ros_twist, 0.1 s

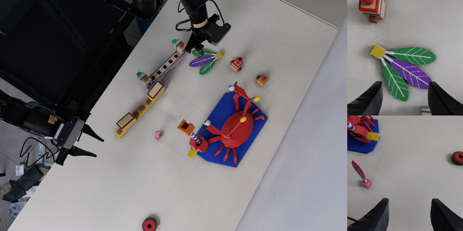R 222 -268 220, 77 11 -63, 16 -99 2, 42. L 309 240 125, 31 2 -95, -11 -99 -5, 51. Camera 453 -195 964, -12 18 -98, 84 55 0

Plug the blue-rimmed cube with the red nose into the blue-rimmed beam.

right_twist: {linear: {x: 0.000, y: 0.000, z: 0.000}, angular: {x: -0.06, y: 0.00, z: -0.01}}
right_gripper: {position: 0.043}
left_twist: {linear: {x: 0.111, y: 0.088, z: -0.046}, angular: {x: 0.08, y: -0.46, z: 0.03}}
left_gripper: {position: 0.052}
